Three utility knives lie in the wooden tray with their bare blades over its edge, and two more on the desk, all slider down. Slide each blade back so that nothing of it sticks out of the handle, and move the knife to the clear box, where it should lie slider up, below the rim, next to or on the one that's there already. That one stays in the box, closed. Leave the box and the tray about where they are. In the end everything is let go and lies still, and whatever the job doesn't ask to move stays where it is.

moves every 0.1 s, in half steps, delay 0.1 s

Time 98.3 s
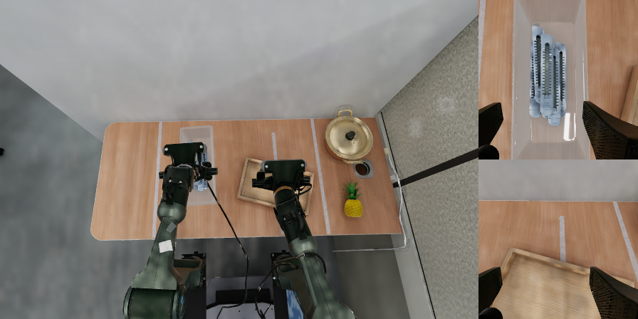C571 R528698309497572569600500504085 L461700309497593537600500508080

hold
hold
hold
hold
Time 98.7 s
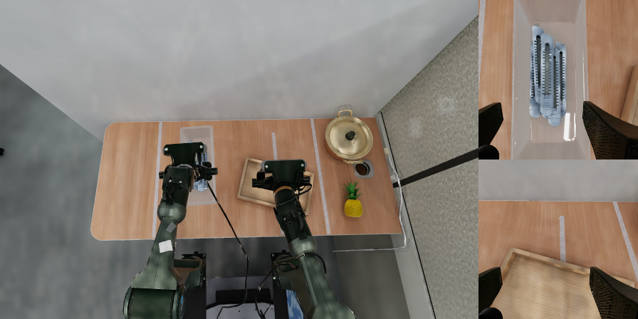C571 R528698309497572569600500504085 L461700309497593537600500508080

done
